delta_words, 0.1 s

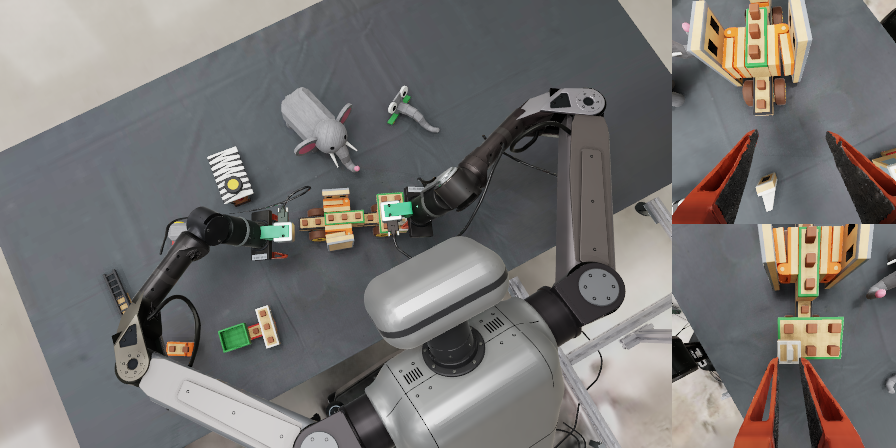R 154 1121 244, -31 95 -4, -7 1 100, 21. L -129 1169 210, 54 84 4, 2 3 -100, 71. Camera 1281, 0 98 21, 100 0 0

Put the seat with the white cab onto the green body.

R right 3 up 16 tipaway 1 tipleft 1 L left 8 up 2 near 16 ccw 1 tipleft 2 open 1
